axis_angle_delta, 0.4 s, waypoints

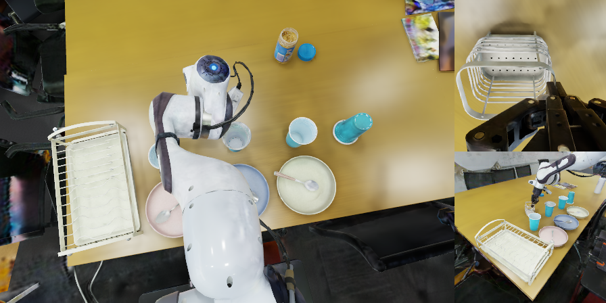R 757 -49 108, 15 20 -97, -79 61 1, 3. Camera 433 -97 864, 22 -3 -98, -22 -98 -2

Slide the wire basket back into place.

position: 0.5 0.2 -0.4; rotation: 0.18 -0.39 0.90 1.1; gripper: 0.0
